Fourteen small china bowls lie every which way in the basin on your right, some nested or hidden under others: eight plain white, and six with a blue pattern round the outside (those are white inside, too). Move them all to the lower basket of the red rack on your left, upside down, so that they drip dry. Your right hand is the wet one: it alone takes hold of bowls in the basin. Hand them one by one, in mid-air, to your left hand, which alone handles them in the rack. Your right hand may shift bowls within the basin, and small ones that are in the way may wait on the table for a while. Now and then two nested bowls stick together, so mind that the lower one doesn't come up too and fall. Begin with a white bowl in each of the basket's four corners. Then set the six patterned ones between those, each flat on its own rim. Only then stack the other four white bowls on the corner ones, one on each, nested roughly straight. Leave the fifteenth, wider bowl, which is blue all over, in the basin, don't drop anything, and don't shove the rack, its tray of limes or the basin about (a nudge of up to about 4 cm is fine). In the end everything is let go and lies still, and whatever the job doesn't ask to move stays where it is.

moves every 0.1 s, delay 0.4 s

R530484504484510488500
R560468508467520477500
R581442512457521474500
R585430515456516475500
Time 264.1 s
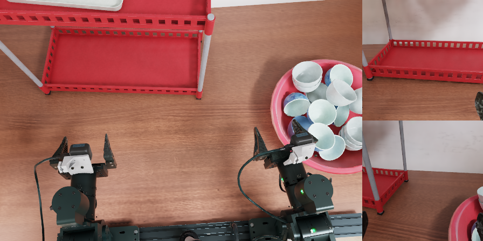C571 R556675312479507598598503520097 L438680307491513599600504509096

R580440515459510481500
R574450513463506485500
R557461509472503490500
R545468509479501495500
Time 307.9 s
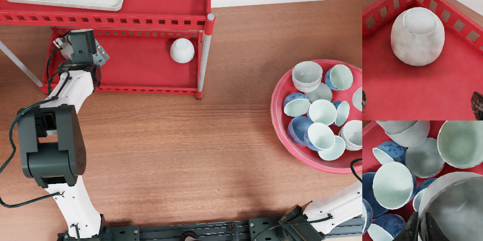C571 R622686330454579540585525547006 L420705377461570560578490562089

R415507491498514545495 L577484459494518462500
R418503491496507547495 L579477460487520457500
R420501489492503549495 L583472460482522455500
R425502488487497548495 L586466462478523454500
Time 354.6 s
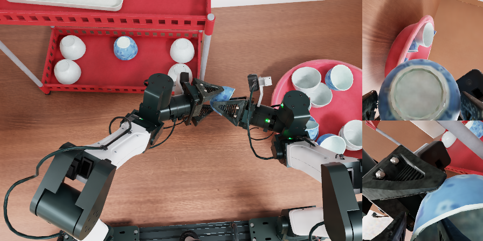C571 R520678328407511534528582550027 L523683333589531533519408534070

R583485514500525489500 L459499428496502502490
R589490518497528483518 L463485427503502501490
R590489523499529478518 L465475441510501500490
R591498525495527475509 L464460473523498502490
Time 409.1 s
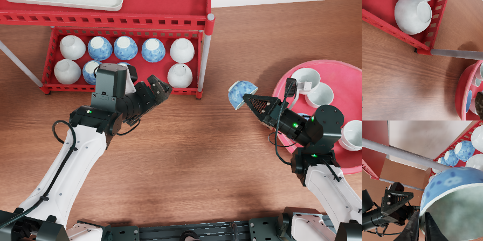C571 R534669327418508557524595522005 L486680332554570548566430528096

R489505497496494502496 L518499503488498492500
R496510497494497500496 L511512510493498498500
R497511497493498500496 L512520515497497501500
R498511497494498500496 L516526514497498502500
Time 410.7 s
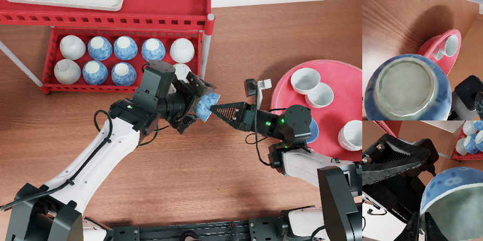C571 R516670322405498530508595531004 L514677327572562531541426553086

R500503498 L502503502500501500460
R500503498 L502502502
R499502498 L502501502
R499501498 L501500502
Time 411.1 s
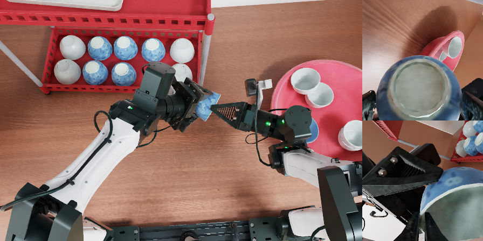C571 R516670322405498531508595531004 L513678326571563531542427553072

R499500498 L501499502
R499500498 L501499502
R499499498 L500499502
R498499498 L500499502
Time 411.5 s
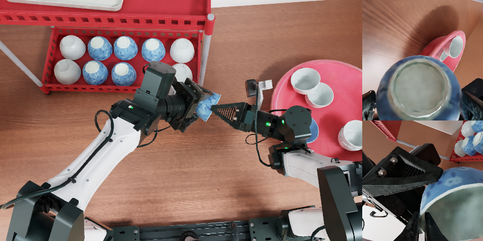C571 R517671322405499532509595530004 L514679326572563530542427554072

R499499498 L500498502
R499499498 L500498502
R499499498 L500498502
R499499498 L500498502
R499499498 L500498502
R499499498500498500522 L500498501
R499499498500498500522 L500498501
R499499499500499500515
R503498508501505500500 L499498499
R503498508501505500500 L499498499
R503498508501505500500 L499498499
R520501505500508499500 L484495500503500501490
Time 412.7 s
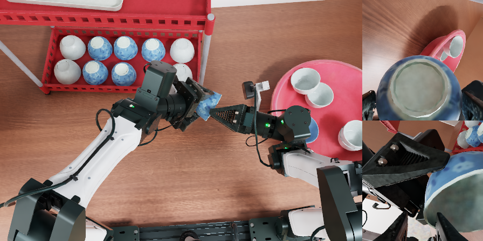C571 R516671319403499526507595529025 L514679327572563530543426552072

R538504501498512498500 L468492501507502503490
R554507509496522493500 L436491502519504517490
R559508517496529489500 L411489502530506529490
R556497524502529483521 L406492500535511539490
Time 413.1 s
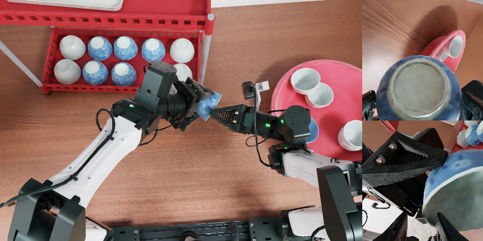C571 R516672319404500526507596528025 L514679327572563530543426551072

R554489530504528479521 L408500499533515545490
R554485535504526473510 L429512514527517546490
R556485537502525469500 L446519530524516545490
R562496536494522462500 L477535552520516543490
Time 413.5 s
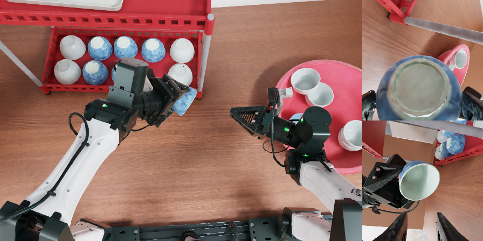C571 R530675321410510543516598511025 L498676329564567538552426543072

R569503537487520458500 L498548569518515541490
R575505539483514453500 L504552569514512538490
R579506538478509450500 L503548560512509536490
R580505536475502450500 L496534548510506531490
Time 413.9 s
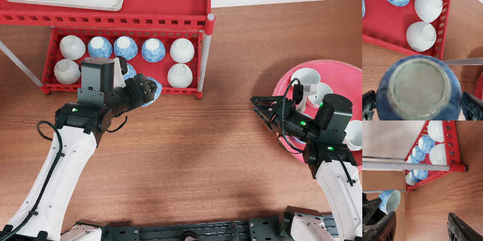C571 R547677328431539561539591485045 L473676338538572558585448510072

R580505535473496451500 L493523541509504526490
R576505531471490456500 L492518522505501518490
R571505529470486460500 L493517508501499511490
R558503524476486469500 L495512499499499506490
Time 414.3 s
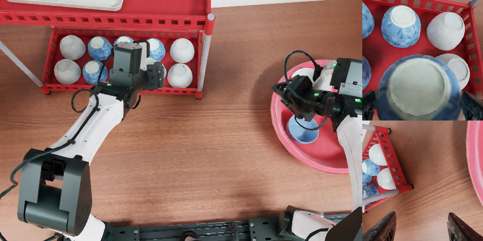C571 R565679337461579548566560455045 L476692361521572566598480491072

R547502520483488476500 L497508499499499504490
R529501514490492485500 L498506499500500503490
R515500514495494491500 L499506499
R508501509497497494500 L499507498
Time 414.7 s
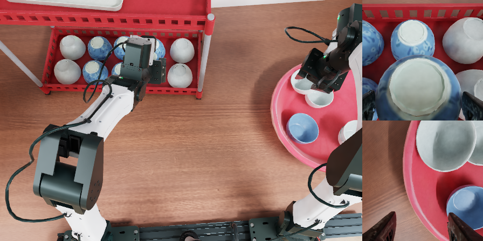C571 R584681345492599511586513450045 L474698368511571569599496489072

R505502506498498496500 L499508497
R504502503499498496500 L499508497
R505502503499499497500 L499508496
R505502503499499497500 L499507496
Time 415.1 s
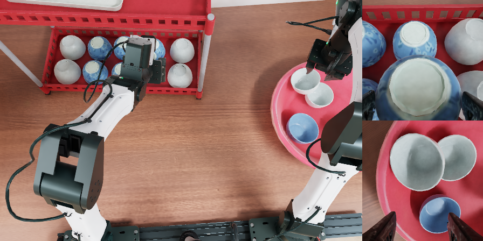C571 R591681349504600499590496456045 L474698369510571570599497489072

R505502503499499497500 L499506496
R504502502 L499506496
R502502500 L499504497
L500502498
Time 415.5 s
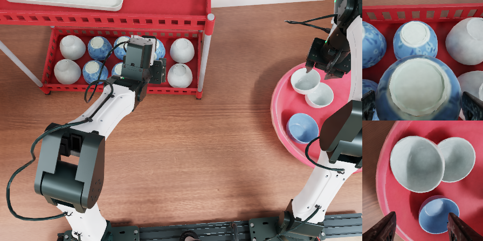C571 R591681350505600499590495457045 L474698369509571570599499489072

hold
hold
hold
hold
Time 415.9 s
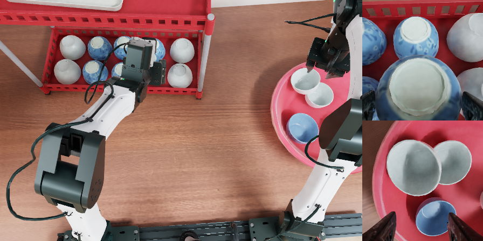C571 R592682351508600498590492458045 L474699368508571570599499489072

R516521502497497496500 L499518495498498498490
R532541503493495492500 L497536490497496497490
R529546499492496494500 L497542490496496497490
R521541492492498497500 L498539492496496498490
R513527491496500498500 L499523497499497498490
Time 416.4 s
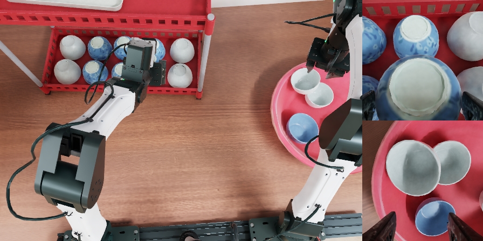C571 R592682351508600498591492458045 L474700368508571570599499489072

R509519493 L500512500500498498490
R508516493 L499510498
R508513493500501500500 L499510497498498499490
R508507494 L500503502500499499490
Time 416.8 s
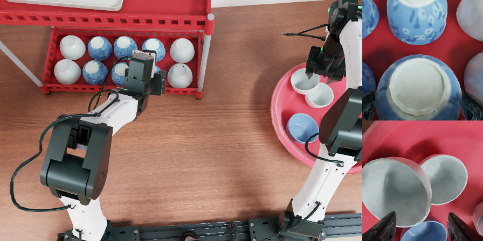C571 R598694352514599493592485464045 L473711366508573568600498491072

R507502494 L502496508502500500490
R506496499502501500460 L501496507
R505493503503501499460 L501497507
R505493503503501499477 L501497507501500500514
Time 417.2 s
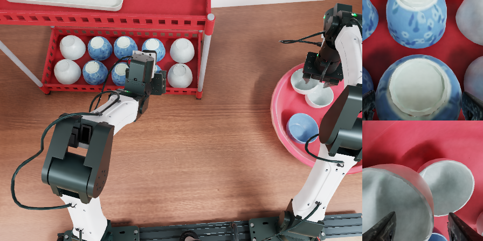C571 R598700352514599492592484465045 L473712366508571570600498491072

R502494504504501502494 L501496507501500500512
R501494504504501502495 L501496506501500500510
R501494504504501502495 L501495507
R501494504504501501495 L501496506
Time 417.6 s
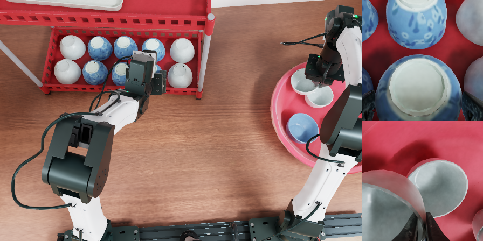C571 R600701351516598491592482465006 L473712367508571570600498491073

R501494504504501501495 L501497504
R500494503503501501495 L500490494
R500494501 L500482486499499500500
R501494501 L499474477
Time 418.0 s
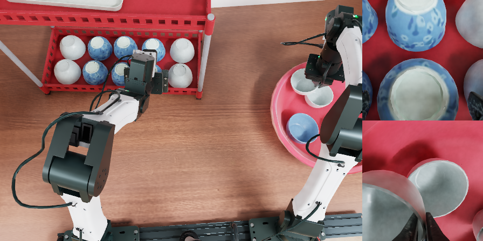C571 R600701351516598491592482465006 L474711368508570571600498491084

R502494501 L498463471
R502494501 L495466470503499498500
R502494501 L494476470502500498500
R501494501 L495489478
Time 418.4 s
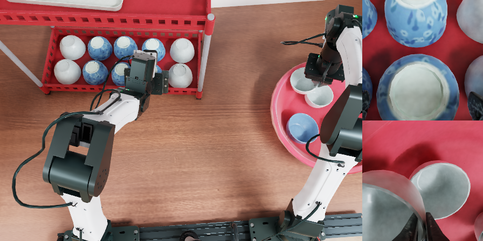C571 R600701352515599492592483465006 L474712367507572569600499491084

R501495501 L496496483
R505483501 L498498489
R508472501500500498495 L498498489
R504467501 L498497490
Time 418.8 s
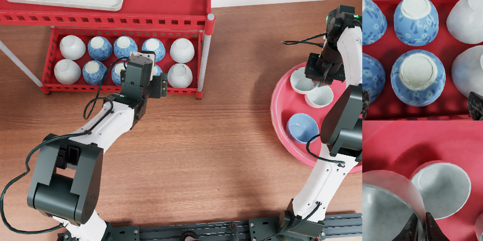C571 R600701352514599493592484464006 L473702360508570571600499490084

R497473499500500500495 L498497490
R496488498 L499495493
R496499498 L500496496
R496503498 L500499498
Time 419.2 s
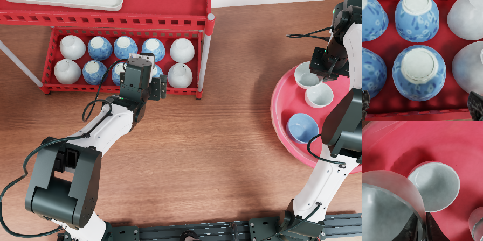C571 R601695353515599495592485463006 L473702359508570571600499490084

R496504498497499500495 L500502498
R496504498497499501495 L500502499
R496504498497499501495
R497505499
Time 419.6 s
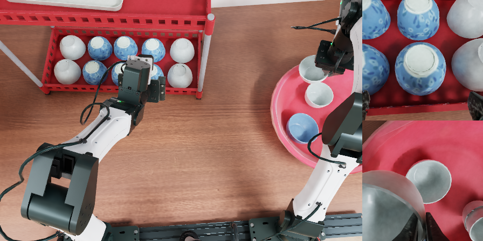C571 R601687353515599498591485463006 L472701356508570571600498491084

R498506499
R498506499
R498506499
R498506500
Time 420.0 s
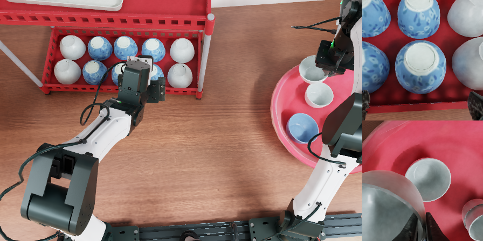C571 R601686353515599497592485463006 L472701356508570571600498491084

R499506500
R499505500
R499505500
R499504500
R499502500
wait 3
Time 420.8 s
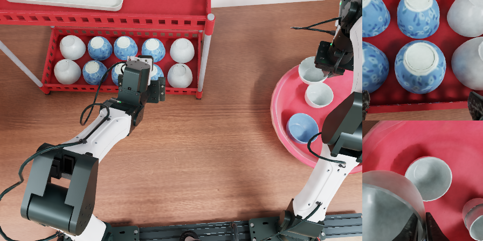C571 R601687353515599496592485463006 L472701356508570571600498491084

R466485492518504511495 L513482489498501479500
R432469485537508523495 L525465479495502457500
R402453468549507534495 L539445469490505440513
R390440461556504541495 L547436464485507432513
R395454458547498544495 L553438458478512432507
R403477456535492544495 L554441454472517435500
R411490459525486544495 L550438456469521442500
